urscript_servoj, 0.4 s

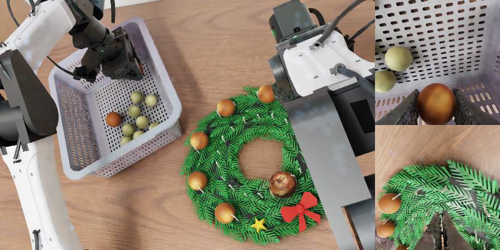R joints 24 108 71 -35 -6 67, 367 -76 72, 24 21 -95, -64 -70 -32, 0. L joints 11 139 121 -65 6 -105, 492 321 62, 12 -8 -99, 91 41 8, 33. Camera -2 -201 699, 43 44 -79, 21 -90 -39
servoj([0.4135, 1.8829, 1.2366, -0.6098, -0.1082, 1.1649]) # right
rq_move(255) # right
servoj([0.1979, 2.4264, 2.1045, -1.1333, 0.1081, -1.8241]) # left
rq_move(163) # left

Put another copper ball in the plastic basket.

servoj([0.2044, 2.4560, 2.1027, -1.1526, 0.1146, -1.8506]) # left
rq_move(128) # left
